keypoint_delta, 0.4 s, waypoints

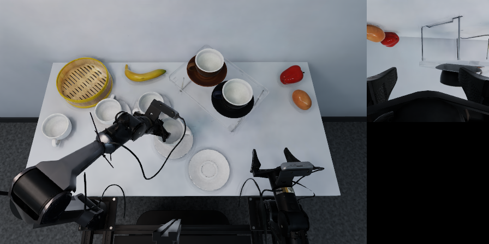R 290 737 186, -2 31 95, -100 4 -4, 99. L -89 769 302, 25 89 39, -83 -1 56, 8. Camera 881, 0 93 37, 100 0 0

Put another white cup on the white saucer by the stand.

R500500500505499500496500500 L511531500507503492494503499
